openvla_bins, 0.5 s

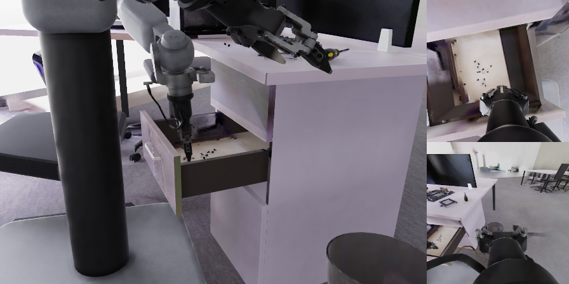R 122 -104 508, 71 38 59, 50 30 -81, 88. L -68 46 1044, 9 92 38, 20 36 -91, 8. Camera 150, 1 -93 -37

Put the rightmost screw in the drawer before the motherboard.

128 128 128 128 128 128 255 128 128 128 128 129 128 11
